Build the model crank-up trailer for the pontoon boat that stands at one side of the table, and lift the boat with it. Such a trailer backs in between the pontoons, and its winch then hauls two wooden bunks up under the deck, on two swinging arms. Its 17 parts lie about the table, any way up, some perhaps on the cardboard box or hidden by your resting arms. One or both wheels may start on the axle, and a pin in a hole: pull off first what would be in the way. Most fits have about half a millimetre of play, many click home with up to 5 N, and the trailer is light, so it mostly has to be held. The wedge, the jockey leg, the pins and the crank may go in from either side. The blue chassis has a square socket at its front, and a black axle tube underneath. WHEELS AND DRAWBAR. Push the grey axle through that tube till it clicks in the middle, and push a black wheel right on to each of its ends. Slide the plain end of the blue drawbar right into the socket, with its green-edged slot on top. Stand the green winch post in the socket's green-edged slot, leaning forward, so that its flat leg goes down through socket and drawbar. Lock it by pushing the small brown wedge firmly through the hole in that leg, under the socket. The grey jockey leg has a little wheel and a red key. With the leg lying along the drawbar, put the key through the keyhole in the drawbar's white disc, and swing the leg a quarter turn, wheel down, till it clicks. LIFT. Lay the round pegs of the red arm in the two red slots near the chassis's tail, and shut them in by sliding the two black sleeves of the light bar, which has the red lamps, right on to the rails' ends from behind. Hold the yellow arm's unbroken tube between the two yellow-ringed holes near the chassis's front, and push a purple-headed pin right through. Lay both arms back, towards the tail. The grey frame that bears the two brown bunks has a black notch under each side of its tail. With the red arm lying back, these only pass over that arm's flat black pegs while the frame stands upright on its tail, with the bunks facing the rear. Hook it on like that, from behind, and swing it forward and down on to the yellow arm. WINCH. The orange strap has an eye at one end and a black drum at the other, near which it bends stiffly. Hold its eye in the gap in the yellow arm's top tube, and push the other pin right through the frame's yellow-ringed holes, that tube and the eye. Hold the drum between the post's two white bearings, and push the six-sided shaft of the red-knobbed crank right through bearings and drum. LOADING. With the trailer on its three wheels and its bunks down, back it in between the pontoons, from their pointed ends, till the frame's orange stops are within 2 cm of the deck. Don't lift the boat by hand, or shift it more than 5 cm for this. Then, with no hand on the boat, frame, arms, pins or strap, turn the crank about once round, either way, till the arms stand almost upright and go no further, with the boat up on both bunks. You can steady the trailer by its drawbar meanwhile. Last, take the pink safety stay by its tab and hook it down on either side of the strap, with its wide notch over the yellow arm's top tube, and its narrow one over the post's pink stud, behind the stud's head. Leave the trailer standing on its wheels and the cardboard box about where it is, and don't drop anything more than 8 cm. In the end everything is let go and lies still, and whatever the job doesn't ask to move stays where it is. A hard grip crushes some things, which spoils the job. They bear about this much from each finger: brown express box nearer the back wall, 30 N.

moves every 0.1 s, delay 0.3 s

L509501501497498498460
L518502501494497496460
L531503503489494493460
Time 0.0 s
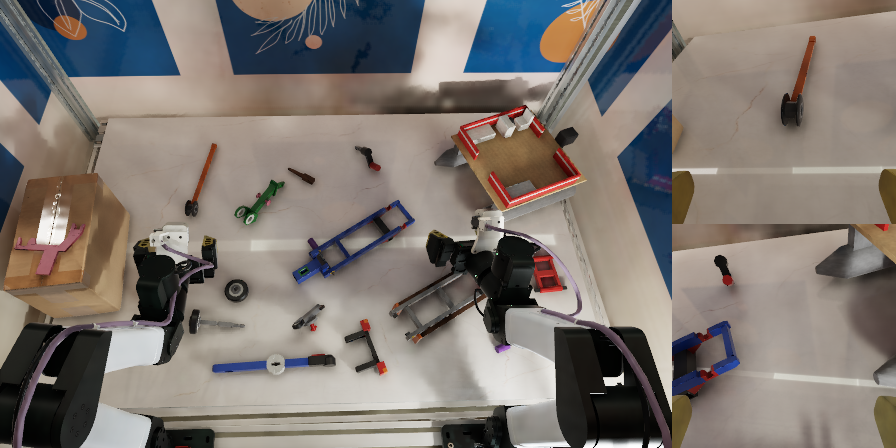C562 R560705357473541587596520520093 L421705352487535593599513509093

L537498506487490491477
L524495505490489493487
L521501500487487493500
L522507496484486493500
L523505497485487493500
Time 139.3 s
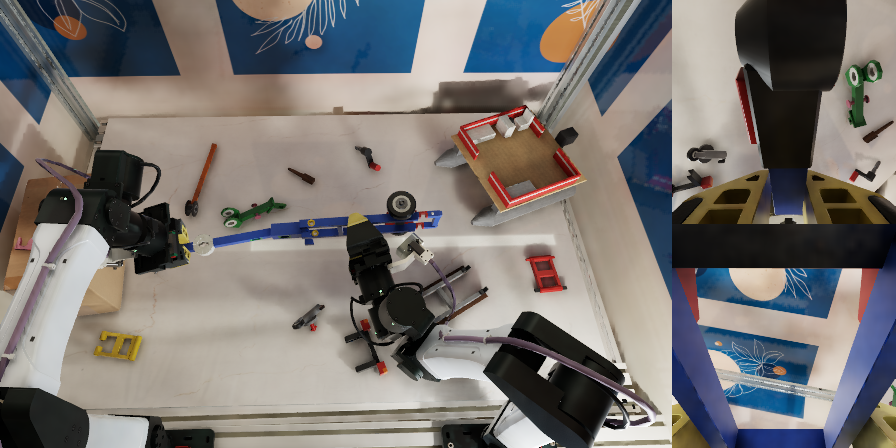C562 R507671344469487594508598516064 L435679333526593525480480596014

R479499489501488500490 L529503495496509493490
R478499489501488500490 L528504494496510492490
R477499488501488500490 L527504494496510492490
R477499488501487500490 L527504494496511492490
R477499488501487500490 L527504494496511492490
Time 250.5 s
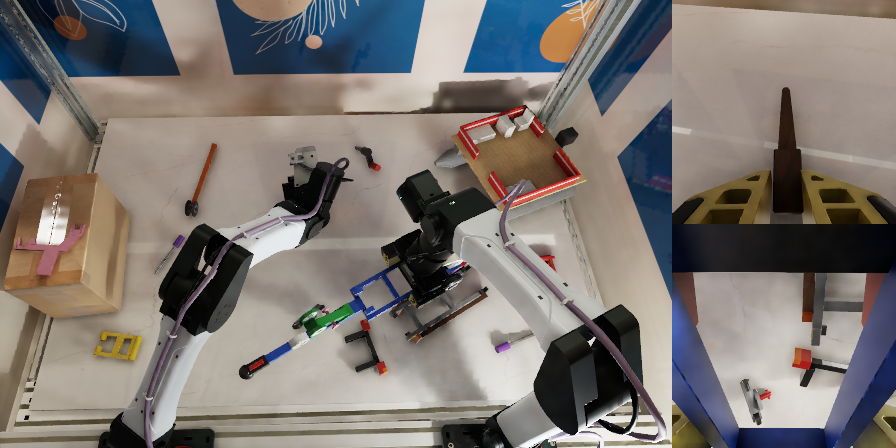C562 R529695324477597496550509414064 L478717398480551584598501522013

L463497486496505498490
L474500489496505498490
L473499490497505498490
L471498488497506498490
L464499484495505498490
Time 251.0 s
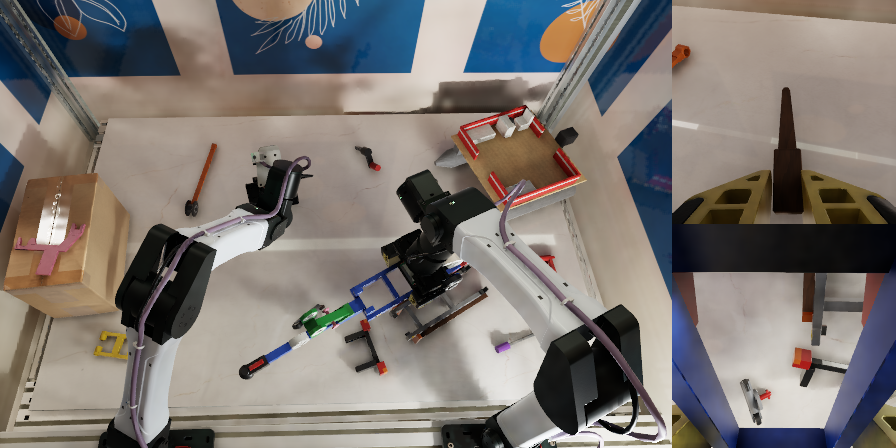C562 R529695324477597496550509414064 L460712395480553582597501523013

L472498489497504498490
L473497490497505498490
L473499487496506498490
L465501483495506498490
L472501487496505498490
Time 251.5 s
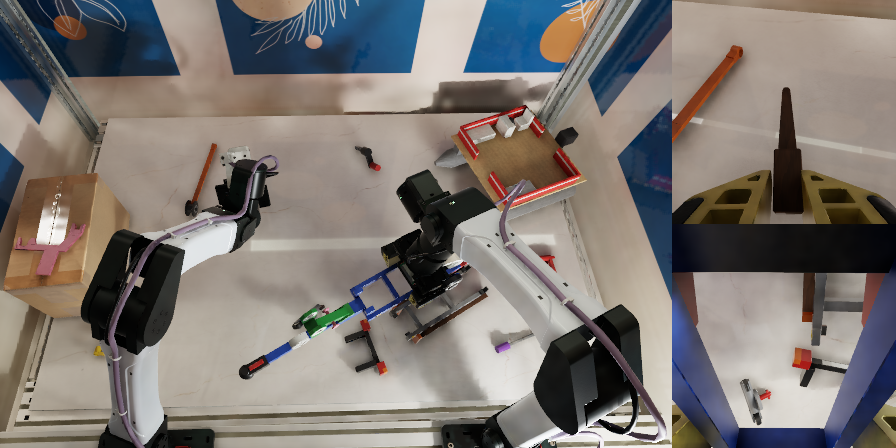C562 R529695324477597496550509414064 L447710392480555581597501524013

L473500487496505498490
L474501485496506498490
L469502481495507498490
L474502485496505498490
L477502487496506498490
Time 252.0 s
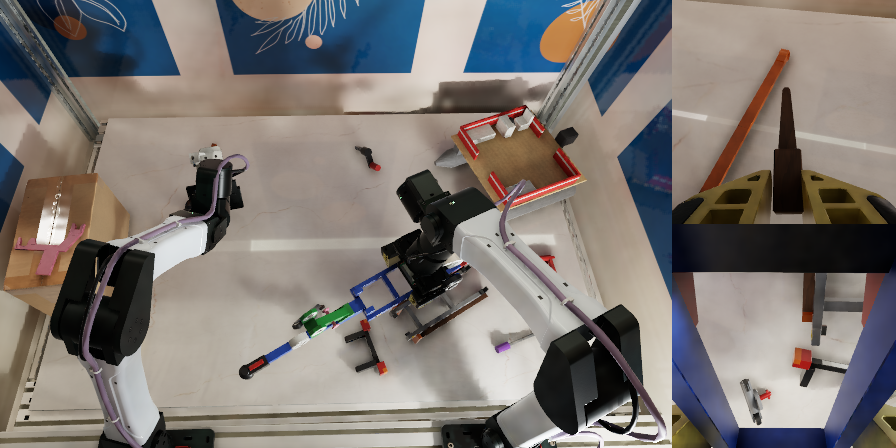C562 R529695324477597496550509414064 L434708388481558579597501523013

L483504486495507498490
L483507484495507498490
L482507484495505498490
L487509485495505498490
L492509486494506497490
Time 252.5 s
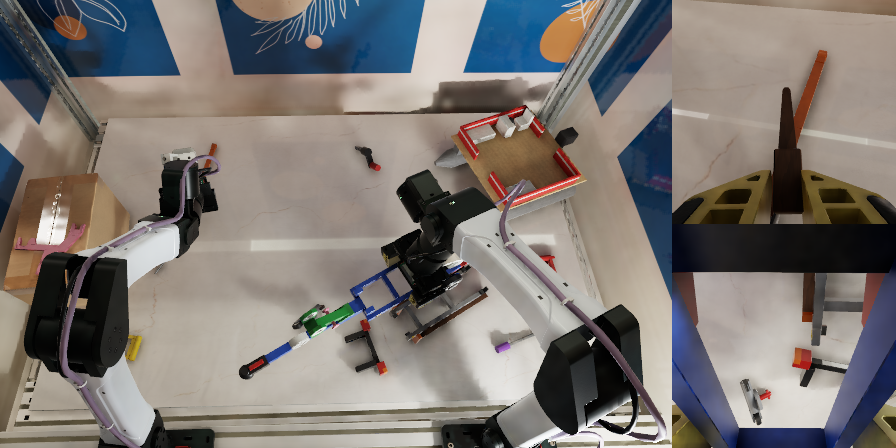C562 R529695324477597496550509414064 L421705385482559579598502521013

L495510486494506497490
L495511486494505497490
L495512485494504498490
L496514484493504498490
L495514484493504498490
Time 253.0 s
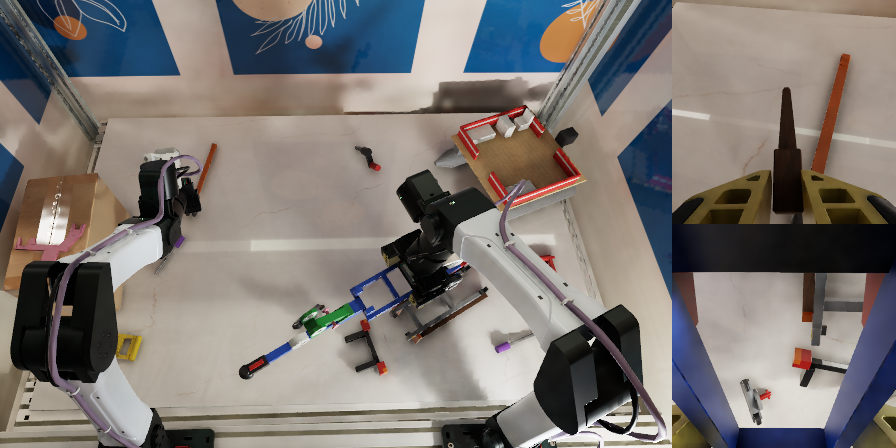C562 R529695324477597496550509414064 L415703384482559579598502521013

L496513484493504497490
L499513485493504497490
L502514486494504497490
L504515486494504497490
L504515486494504497490
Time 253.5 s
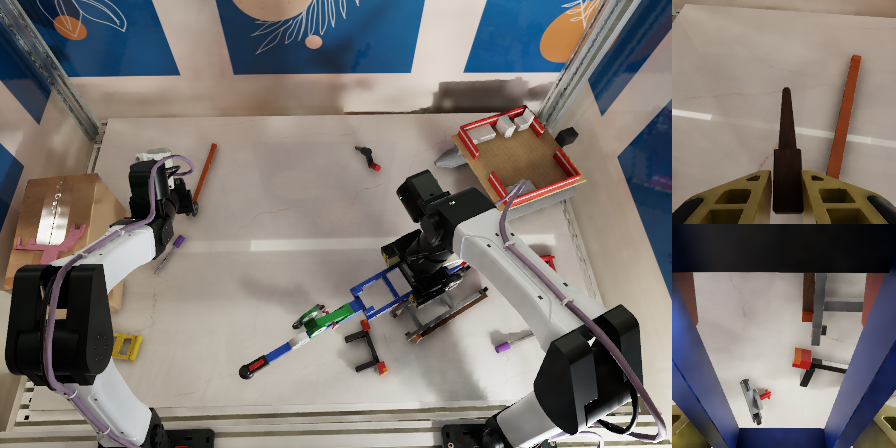C562 R529695324477597496550509414064 L411702383482559579598502521014

L504514487494504497490
L503511490495503498490
L502507494497502498490
L501504496
L500502498
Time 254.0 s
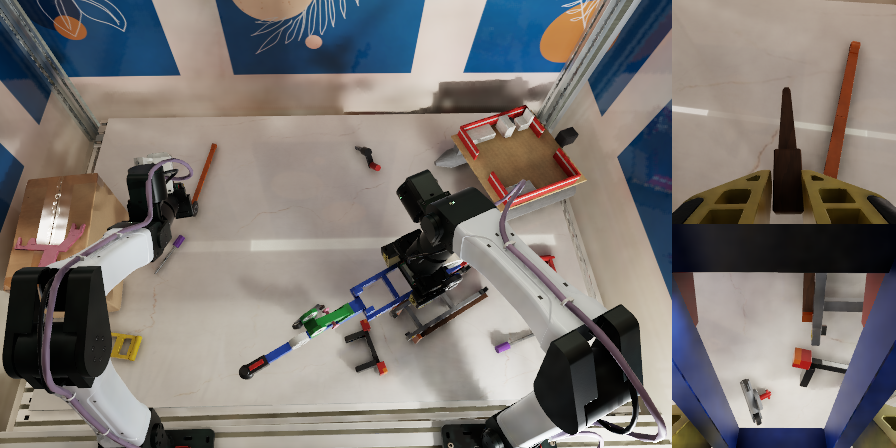C562 R529695324477597496550509414064 L412705381485562577598501518014

hold
hold
hold
R499500506498503503490
R498500512496505506490
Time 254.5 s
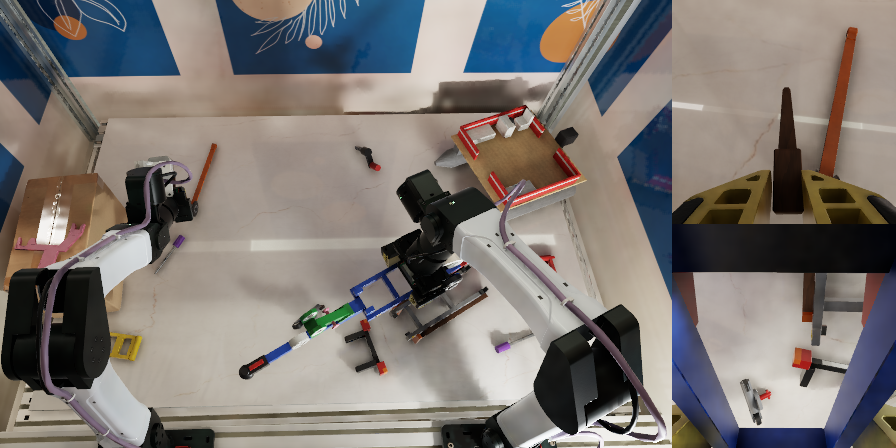C562 R529695324477597496550509414064 L412706379487564576599500517014

R495500522494509510490
R493498530492512513490
R490496534491514516490
R488495536489515518490
R487494535488516519490
R486494534487517520490
R486493531485517521490
